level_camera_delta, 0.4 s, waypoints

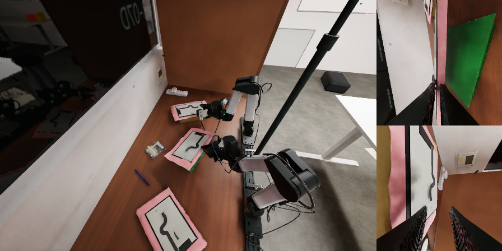R 98 728 870, -61 26 75, -8 -96 27, 40. L 86 701 484, -72 41 56, 33 91 -24, 6. Camera 835, 0 73 69, 100 0 0

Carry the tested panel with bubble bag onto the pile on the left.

R500500500500500500501 L426488413501452504494
